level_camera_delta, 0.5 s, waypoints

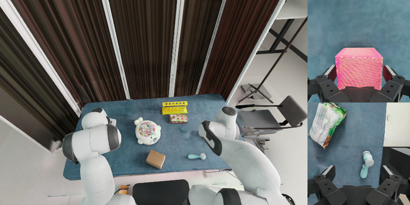R 357 933 450, 0 100 0, 8 0 -100, 85. L -394 1106 592, 0 100 -1, 5 -1 -100, 85. Camera 1152, -2 76 64, 100 3 0

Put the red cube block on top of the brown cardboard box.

R500500499500500500501 L501501501501500500456
